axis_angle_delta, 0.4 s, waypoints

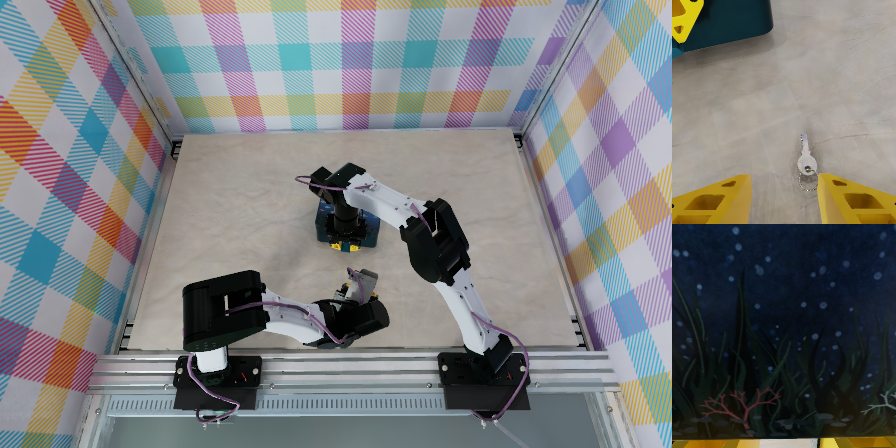R 302 4 64, -14 1 -99, -13 -99 1, 24. L 183 -33 42, 74 -28 -61, -38 -92 -4, 34. Camera -165 9 966, 51 2 -86, -1 -100 -3

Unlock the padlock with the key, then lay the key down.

right gripper: 0.8
left position: 0.3 -0.9 1.0; rotation: -0.54 -0.74 0.39 4.0; gripper: 3.3
